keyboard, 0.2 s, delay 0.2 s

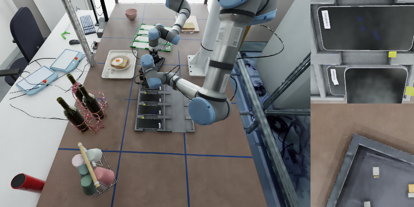R -21 977 1103, 0 100 0, -100 0 -1, 7. L -44 909 850, 2 94 35, -100 1 5, 76. Camera 995, -1 82 58, 100 1 0

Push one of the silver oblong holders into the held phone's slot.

R> r1 x1 L> x40
